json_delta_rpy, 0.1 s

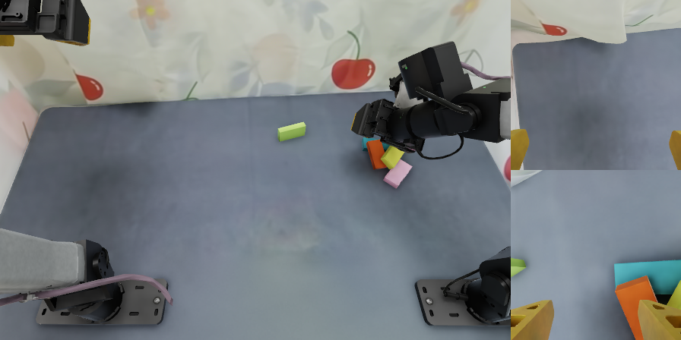R 308 -176 76, 56 20 -81, -14 -94 -32, 55. L 279 350 301, 48 -2 -88, -2 -100 1, 94. Camera -100 59 542, 56 0 -83, 0 -100 0

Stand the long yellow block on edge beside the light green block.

{"right": {"position": {"x": -0.1, "y": -14.0, "z": 1.5}, "rotation": {"roll": 2.3, "pitch": 4.6, "yaw": -1.7}, "grip": 0.51}}
